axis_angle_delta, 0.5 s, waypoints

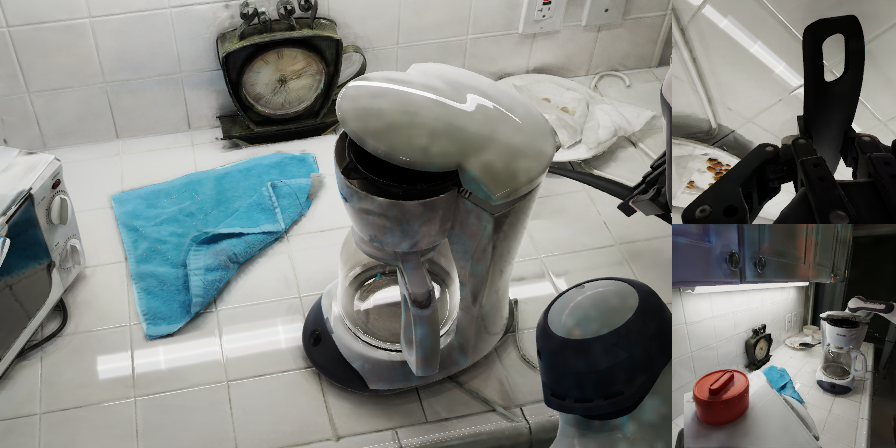R 518 -577 74, 34 31 -89, -71 70 -3, 24. Camera -215 14 920, 67 -17 -72, -25 -97 0

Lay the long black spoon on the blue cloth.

position: -2.3 7.1 17.9; rotation: 0.08 0.24 -0.97 23.6; gripper: 0.0
